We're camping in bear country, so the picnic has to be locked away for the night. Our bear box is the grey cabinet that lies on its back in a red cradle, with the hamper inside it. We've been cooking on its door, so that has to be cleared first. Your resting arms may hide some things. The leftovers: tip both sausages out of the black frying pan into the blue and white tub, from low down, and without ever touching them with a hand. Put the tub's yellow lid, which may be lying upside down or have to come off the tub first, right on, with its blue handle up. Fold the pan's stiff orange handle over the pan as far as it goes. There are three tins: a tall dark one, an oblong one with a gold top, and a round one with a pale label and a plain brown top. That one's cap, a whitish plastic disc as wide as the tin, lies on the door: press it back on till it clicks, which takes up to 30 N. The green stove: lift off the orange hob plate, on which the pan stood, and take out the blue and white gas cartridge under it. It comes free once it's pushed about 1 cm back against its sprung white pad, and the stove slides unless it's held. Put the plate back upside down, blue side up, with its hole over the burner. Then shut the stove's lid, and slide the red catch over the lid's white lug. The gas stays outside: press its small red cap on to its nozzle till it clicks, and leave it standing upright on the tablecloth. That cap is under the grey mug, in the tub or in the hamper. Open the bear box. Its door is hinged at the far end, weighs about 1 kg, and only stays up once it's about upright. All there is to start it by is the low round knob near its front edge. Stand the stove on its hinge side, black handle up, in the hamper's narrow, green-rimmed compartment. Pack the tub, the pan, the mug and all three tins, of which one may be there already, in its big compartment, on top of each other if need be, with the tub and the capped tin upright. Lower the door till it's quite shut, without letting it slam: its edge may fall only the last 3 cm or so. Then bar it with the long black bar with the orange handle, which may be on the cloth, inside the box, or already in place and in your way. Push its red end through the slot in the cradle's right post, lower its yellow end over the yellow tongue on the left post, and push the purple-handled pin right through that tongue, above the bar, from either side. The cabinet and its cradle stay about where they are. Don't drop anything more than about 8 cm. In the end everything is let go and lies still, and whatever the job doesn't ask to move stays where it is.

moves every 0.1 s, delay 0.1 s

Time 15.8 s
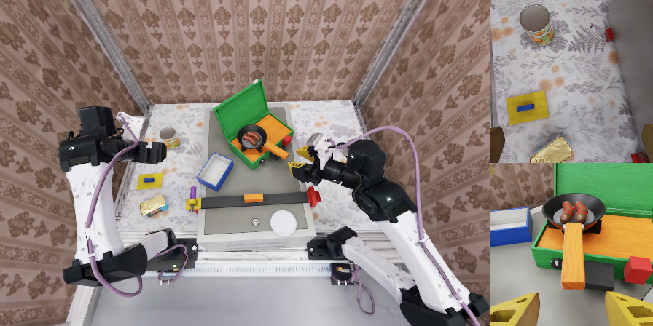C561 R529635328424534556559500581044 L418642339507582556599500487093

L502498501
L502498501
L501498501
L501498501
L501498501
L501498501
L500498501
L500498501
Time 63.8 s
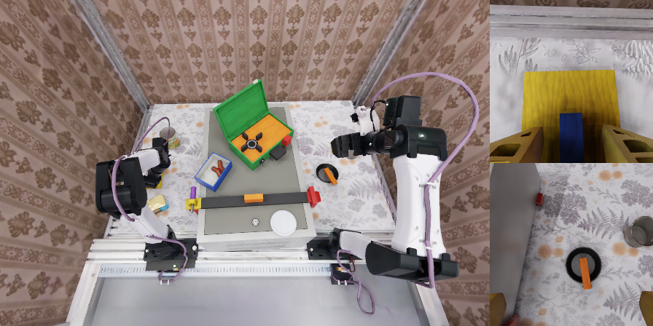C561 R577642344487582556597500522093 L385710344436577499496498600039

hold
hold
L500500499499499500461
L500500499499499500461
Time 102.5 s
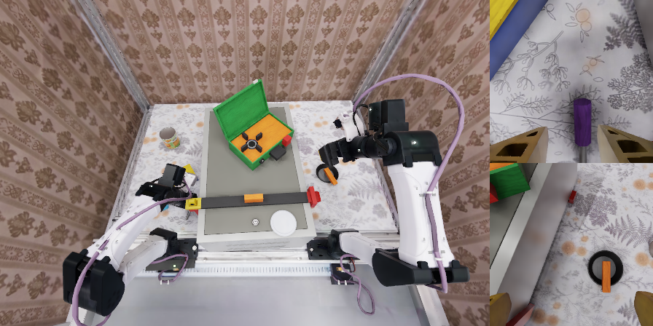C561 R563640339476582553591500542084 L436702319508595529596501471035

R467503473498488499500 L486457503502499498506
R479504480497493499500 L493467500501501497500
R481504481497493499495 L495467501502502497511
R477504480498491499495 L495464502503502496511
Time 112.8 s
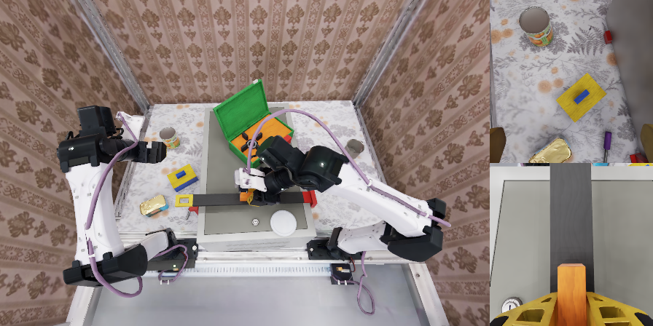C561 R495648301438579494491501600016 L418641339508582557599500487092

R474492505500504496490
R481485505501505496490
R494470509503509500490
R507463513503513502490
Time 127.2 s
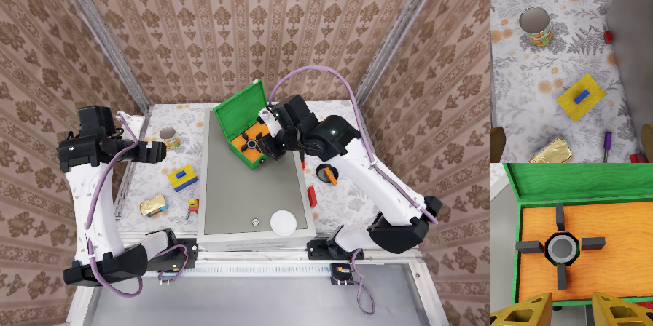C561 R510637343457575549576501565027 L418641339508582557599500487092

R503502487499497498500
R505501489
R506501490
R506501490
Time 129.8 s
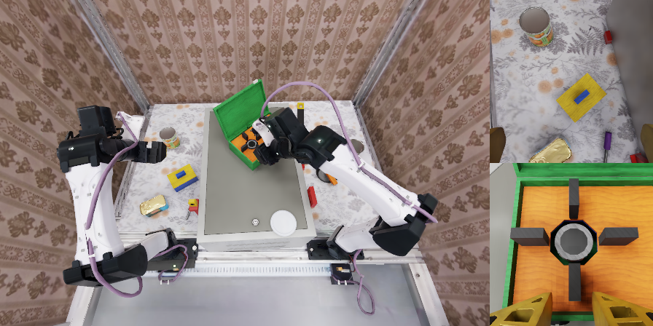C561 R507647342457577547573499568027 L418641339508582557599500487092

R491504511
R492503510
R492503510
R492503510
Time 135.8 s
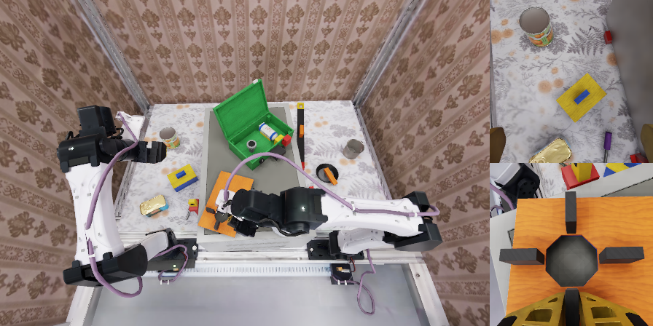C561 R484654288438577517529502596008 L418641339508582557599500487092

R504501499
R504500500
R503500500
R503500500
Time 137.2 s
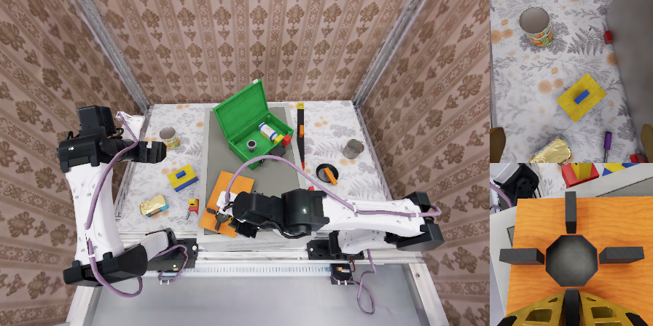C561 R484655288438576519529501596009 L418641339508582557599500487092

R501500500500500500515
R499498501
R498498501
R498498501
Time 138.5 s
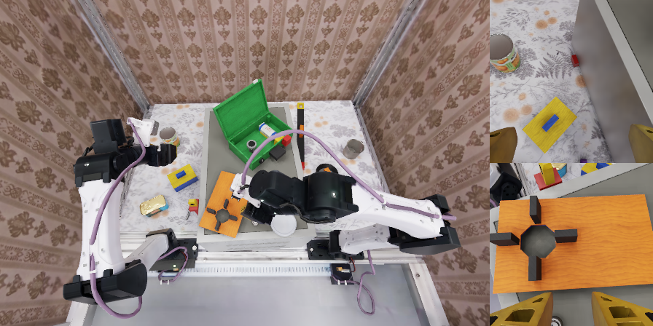C561 R495641296441577524535498594026 L431644342527568568596486475076

R509491533496503495505 L534489509516508485492
R507492532496503495500 L533488509516508485500
R508495534496503496500 L533486509516508485492
R509496534496503497500 L533486510516508484492
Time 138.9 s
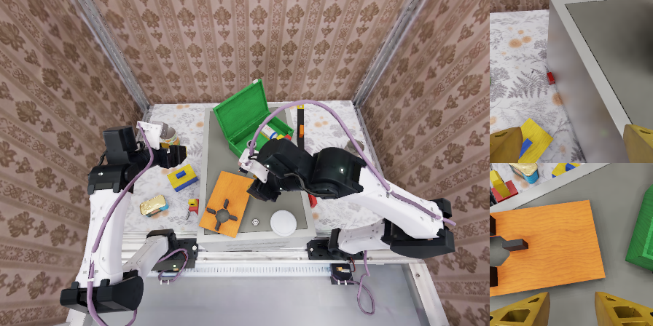C561 R500636310445578530544497590030 L440645344540557572592478467067

R508497534496504498500 L532486509516508485500
R506499535496504499505 L532484508517508485493
R506503537496504499505 L532482508517508484493
R505504538497504500500 L531481507518508484500
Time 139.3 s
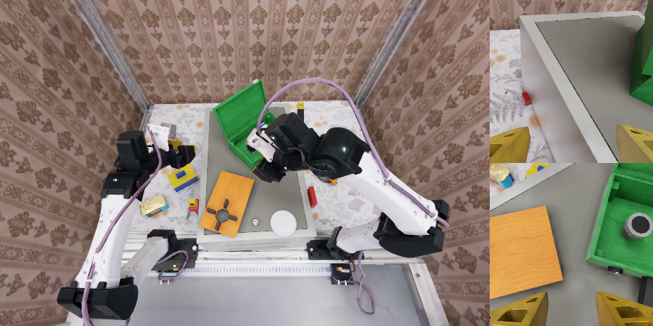C561 R505634322450579534552496585034 L449646346551543574586471457056

R504507538497504501500 L531481507518508484492
R503509539497504502500 L531480506518509484492
R502509540498504503500 L530478506518509485500
R500511543499504503500 L530478506518509485492
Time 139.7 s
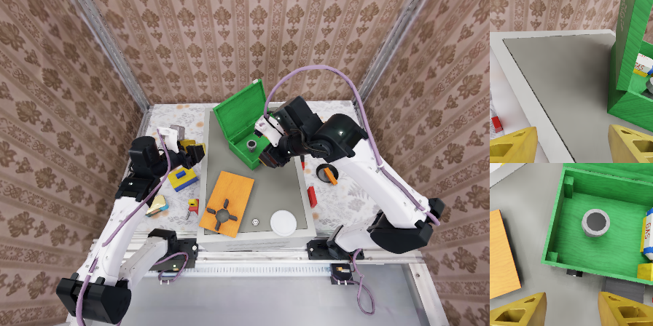C561 R511636334455581537560496580035 L458646348561528574578466448048

R497513545499504504500 L530480506516509485492
R496515545499505505500 L530485506514508486500
R497517546499505505506 L525485504511507488495
R496518543499504504506 L519484503510505490500
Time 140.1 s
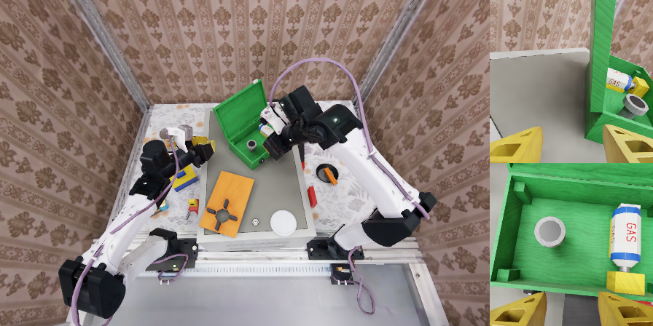C561 R515640346458581541567497575036 L468645350570512570569464437039

R496517539499503504500 L513484503508504492500
R494517534499502504500 L511489502506503493500
R493513526499501504500 L508494501503502495500
R493512523499501504500 L506496499502502496500
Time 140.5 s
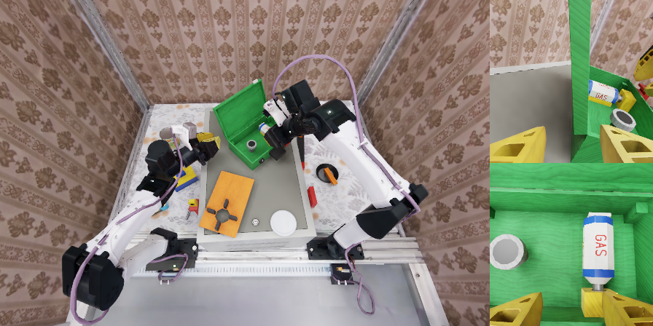C561 R517643356461581543571497570040 L472642352573503568564464433036

R493512522499500503500 L503497499502501497500
R493512522498500503500 L502499499
R493512521498500503500 L502501499
R493511519498500503500 L502502499
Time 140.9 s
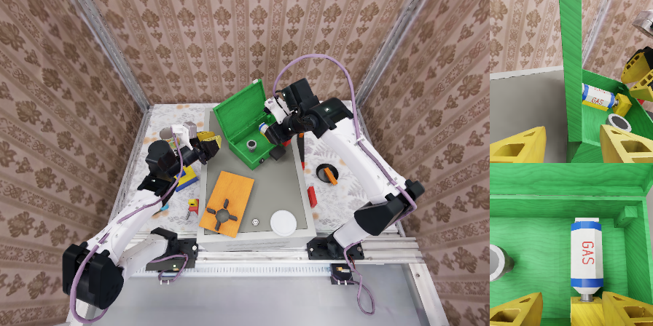C561 R518645359462581544573497569040 L473641352574501568563464431036

R493507519499500504500 L502502500
R493506519500500504500
R493505518500500504500
R492504516500499504500
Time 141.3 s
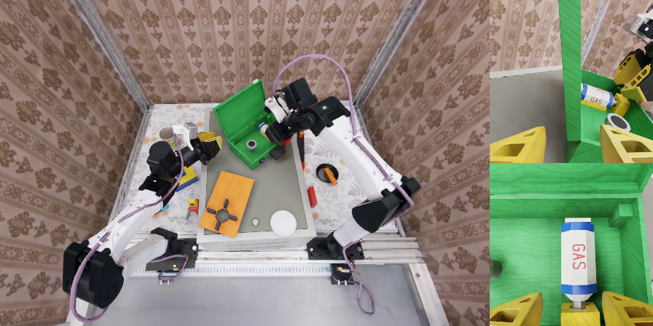C561 R519647362463582544574497567040 L473641352574500567563464431036

R491503514500499504500
R491503513500499504500
R491502513500499504500
R491502513500499504500
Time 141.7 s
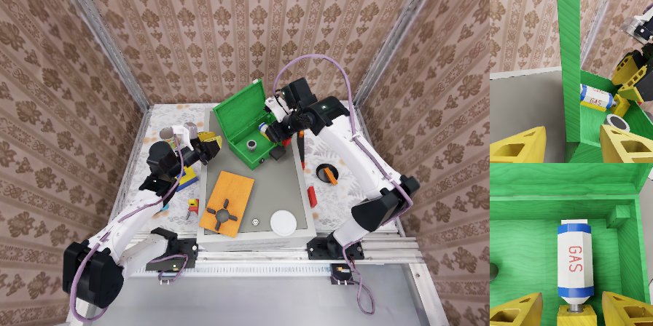C561 R519648363463582544574498567040 L473641352574499567562464431036

R492501511500499504500
R494498506501499503500
R497496502
R498496501
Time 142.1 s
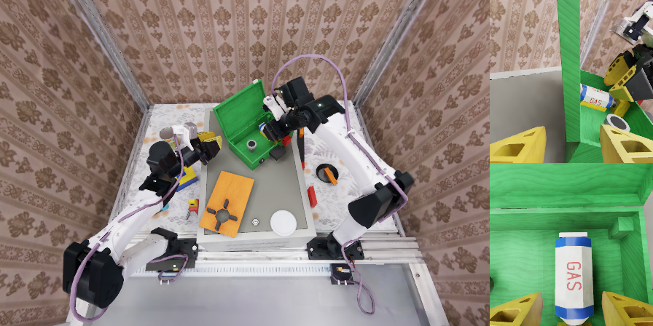C561 R517649365461581543574500568040 L473641352574499567562464431036

R500497500
hold
hold
hold
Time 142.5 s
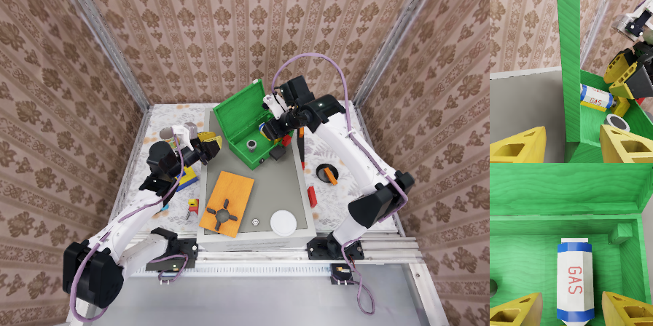C561 R516648366460580544573500568040 L473641352574499567562464431036

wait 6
R499504503 L504500503
R496508506 L508500507
R494512509 L512499512
R493515512 L512493515
R492517512 L510484515505498498500
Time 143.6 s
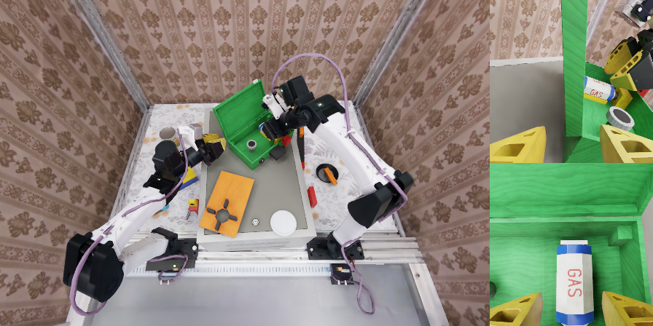C561 R516648367459580544573500568040 L477646353576505565561461431036

R494515509 L505475512507498497500
R494515508 L504472510508498497500
R494516506 L504473510508498497500
R494519507 L505475511507499498500
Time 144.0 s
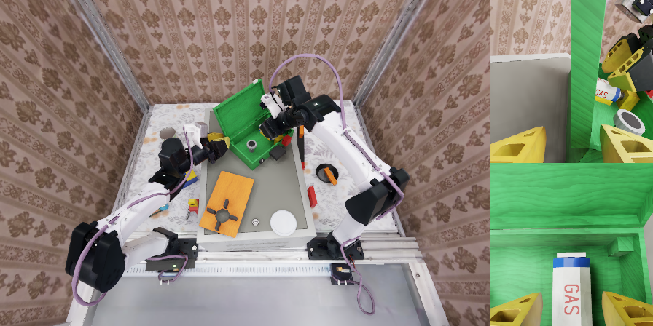C561 R514650369459580545573500568040 L479647355576505565562461432036

R494520505 L504477510506499498500
R494521505 L502477508506499498500
R494521505 L501477505506499498500
R495519505 L500478504506499498500
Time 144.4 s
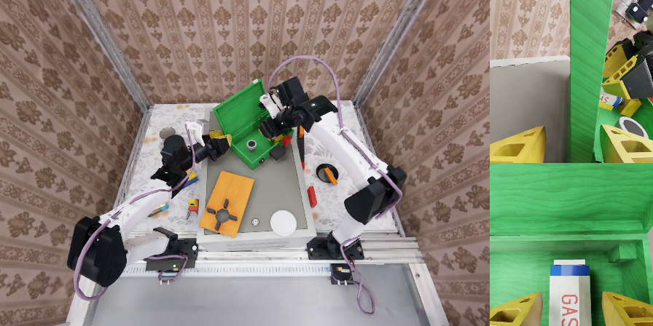C561 R514652370459579545573500568040 L481646357576505565561461431036

R496517503 L500479504506499498500
R497515502 L500479504506498498500
R497514501 L500479504506498498500
R497514501497501499500 L500482504505499498500
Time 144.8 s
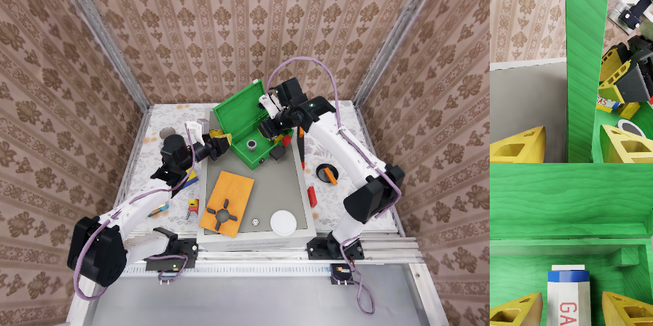C561 R513653371459579545573500568040 L481645357576504565561461431036

R497514501497501499500 L499489503504499499500
R498513501 L499495502
R499510501
R500504500
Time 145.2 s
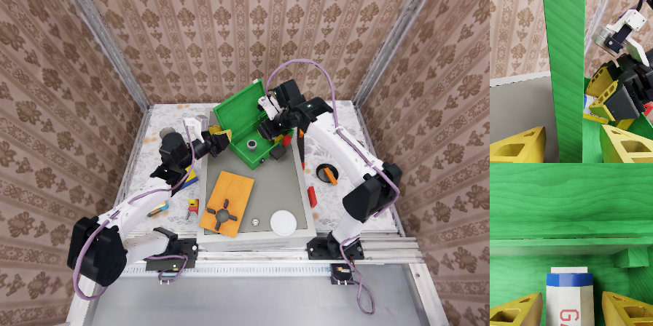C561 R513656371459581543573500568040 L481641358575500566561463430036

hold
hold
hold
hold
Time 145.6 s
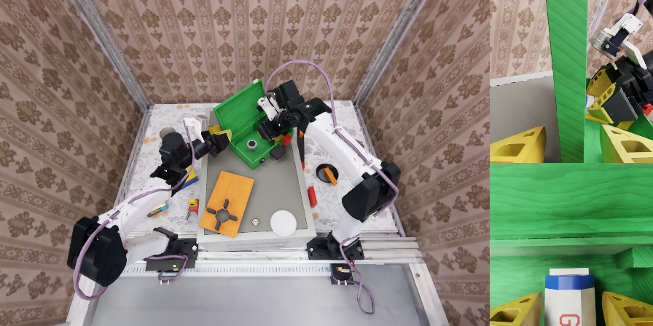C561 R513656372460581543574501567040 L481641358575500566561463430036

hold
hold
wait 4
R500499499501500500460 L500501500499500500464
R500499499501500500460 L500501500499500500464
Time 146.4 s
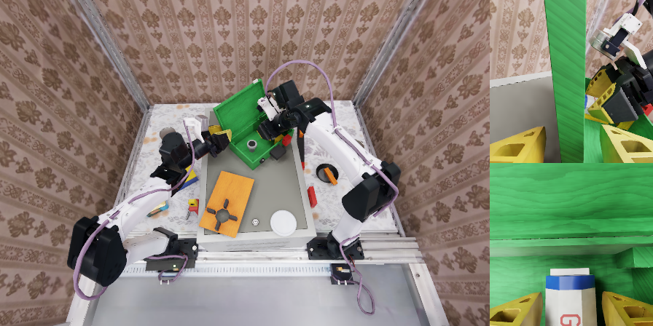C561 R513656372460581543574501567036 L481641358575500566561464430025

R501499500500500500470 L500501500499500500486
R501499499500500500469 L500501499499501500487
R501499499500500500469 L500501499500501500487
L501501499499501500487
R499499501
R498500503
R495499505
R493499508
R492499509
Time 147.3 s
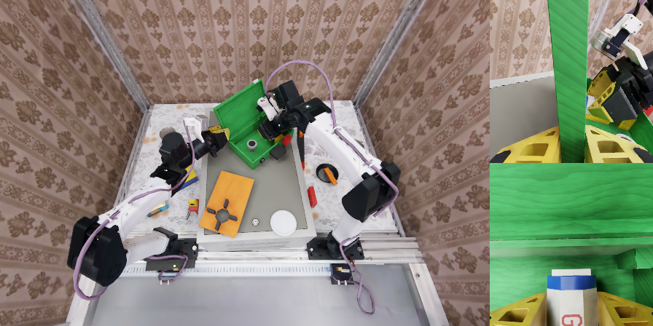C561 R512656372460581543574501567032 L481641358575500566562464430013

R491499510
R492499509 L501501498
R493499508 L501501498
R494495506499500500490 L501501498
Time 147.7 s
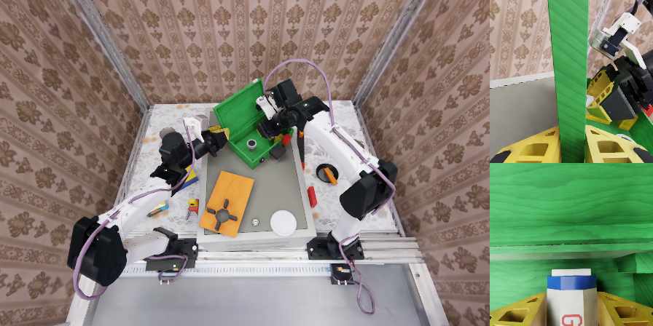C561 R512656373460581543574501567032 L481641359574500567562464431013

R494491506 L501501498
R494485506 L501501498
R495480505 L502501498
R495480505 L502501498
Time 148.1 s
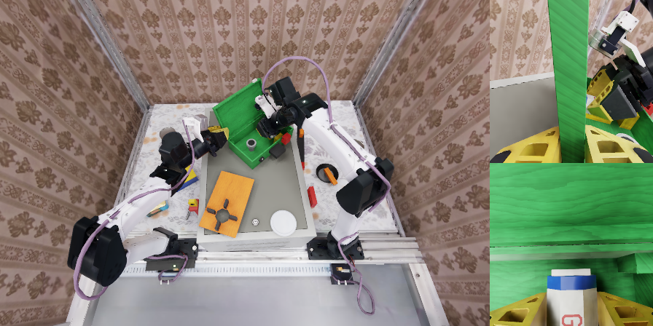C561 R511656373462583540574502567032 L480641359574500567563464431013

R495476505503500502490 L502501498
R495475506504500503490 L501501498
R494473507505500504490 L501501498
R494474507505500504490 L501502498
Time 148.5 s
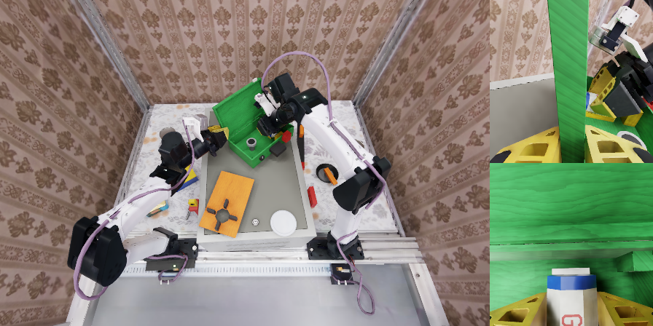C561 R512654372464585538574502567032 L480640359574500567563464431013

R494473508506500504490 L501502498
R493474509506500505490 L501502498
R493475509507500505490 L501502498
R493479509506500504490 L501502498
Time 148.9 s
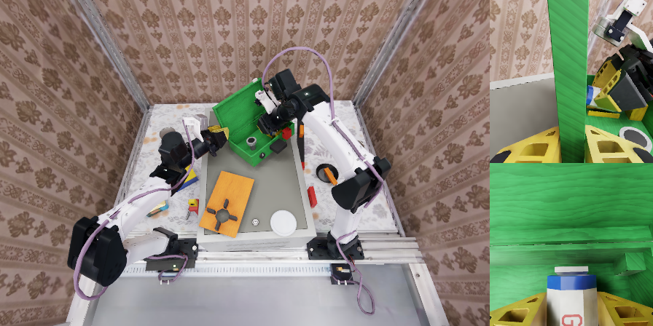C561 R512651372463585538574502567032 L480640359574500567562464431013

R493481509506500504490 L501502499
R493482510506500504490 L501502499
R492483510506500504490 L501502499
R492482510507499505490 L501502499
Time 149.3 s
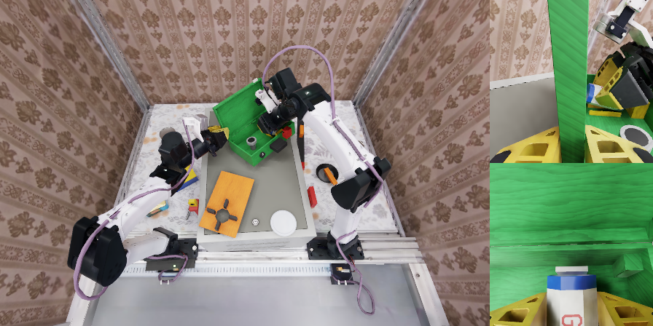C561 R512650372464585538574502567032 L480641359575500567562464431013

R492482510507499505490
R493484510506499504490
R493486509506500504490
R495491507504500503490 L501501499
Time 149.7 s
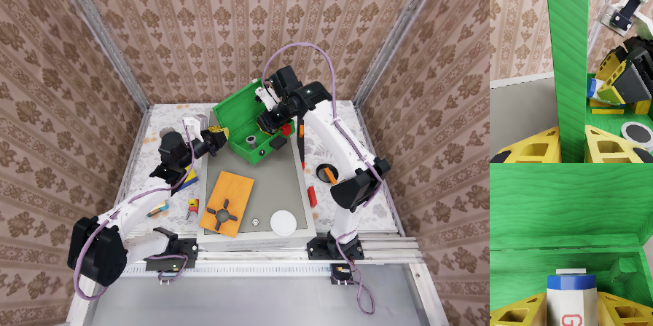C561 R511647373462583541574501567032 L480641359574501567562463431013

R498500504 L501498499
R502507498 L498499503501497499490
R503509496496500498490 L495500505501495500490
R503509496496500498490 L495500505501495500490
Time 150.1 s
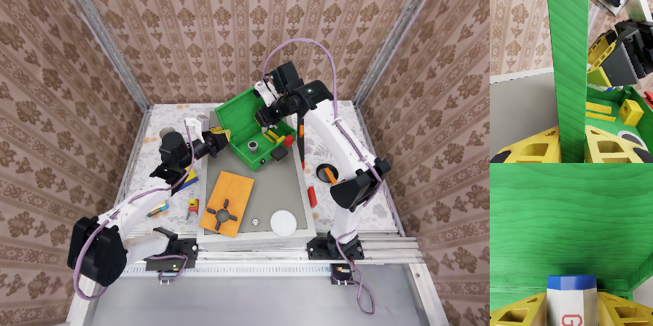C561 R510644375459579546574500567032 L482641357578501563559463428013

R503509496497500498490 L495500505501495500490
R503509496497500498490 L495500505501495500490
R503509496497500498490 L495500504501496500490
R502508496497500498490 L495500504501496500490
R502506497497500499490 L495500504501496500490
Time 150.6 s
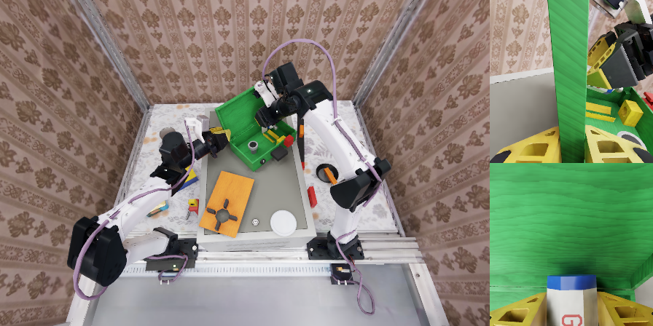C561 R510644375459579545574500567032 L482641357577501564559463429013

R502505497 L496500504501497500490
R502505497 L496500504501497500490
R502505496 L496500504501497500523
R502505497 L497500503501497500523
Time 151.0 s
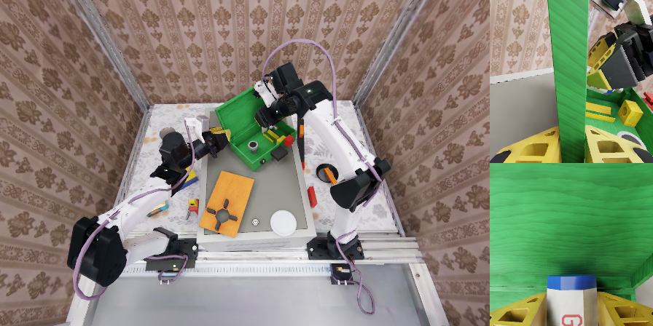C561 R510644375459579545574500567032 L482641357577501564560463429015

R501505497 L498499502501498500518
R501504496 L501496499
R501504496 L503495497502503500500
R501504497 L503495497501503500500
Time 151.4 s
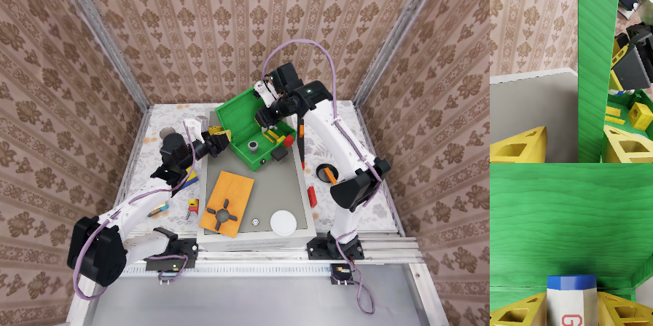C561 R510644375459579545574500567032 L480642359574501568563463432034

R501497495496502501490 L495496490501503501500
R500489493494505503490 L486496484501502502500
R496485489491510508490 L481494471505500505500
R492485487491514512490 L479496463507498508500
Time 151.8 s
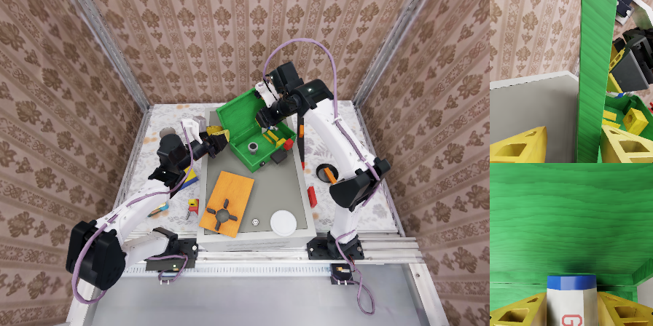C561 R510644374460581542576504565032 L478639357573498568563466431034

R493484489494512511490 L488503469504499508500
R490482485494512513490 L498505474506497511500
R487480480493513515490 L506508477508496514500
R484477475491515517490 L510508474510495516500
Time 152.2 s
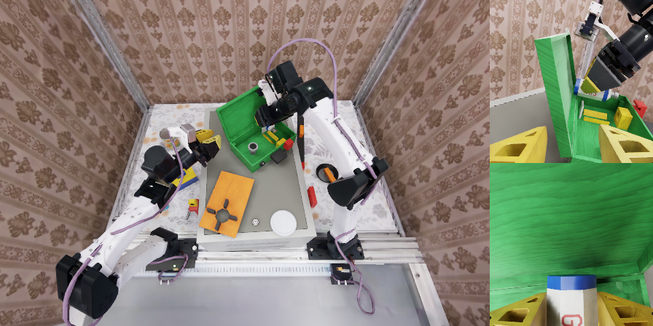C561 R510644372460582540584515552032 L474633346572492569566480428034

R485475473491517519490 L508502473513493517500
R486473474491518519490 L506500476515491517500
R489467477493520520490 L505501478516490518500
R487464479495520521490 L504503481516489519500
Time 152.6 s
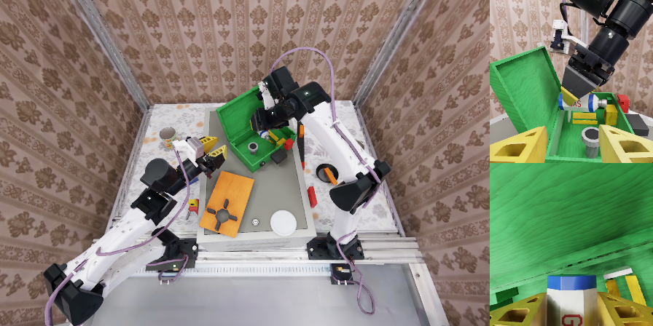C561 R506645365457583534588532534032 L479628335573487567568502427034

R488462481496520522490 L504505484516489520500
R488459483497521523490 L504506488516488520495
R486455486499521524490 L503507491516488520495
R484454488500521524490 L503507493517488520500
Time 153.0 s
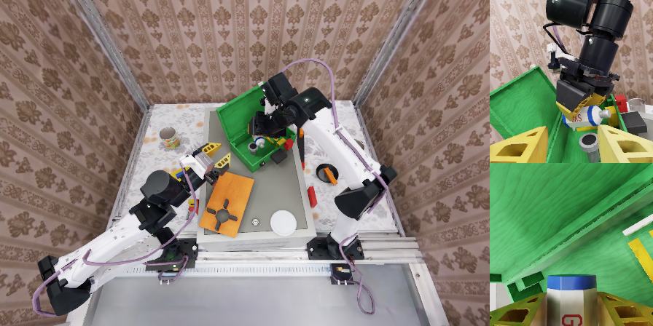C561 R504644357454583531589545510032 L483625327571483568570527434032

R483454488500521524490 L502505494517488519500
R484455490500521524490 L503503494518488519500
R486455491500521524490 L503500495518489517500
R490458497503517520490 L501500499514491512500
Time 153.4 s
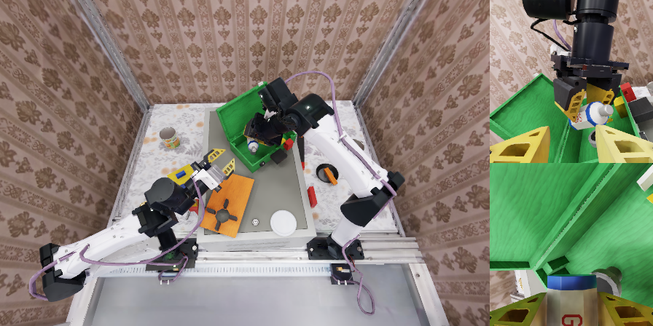C561 R500642350450581531582556488032 L486625323569483570567550446030

R491458499505515519490 L501501501512492510500
R491459500506513517490 L501501500510493509500
R492459499507512516490 L504501497509495509500
R492459500508511515490 L505502497508496508500
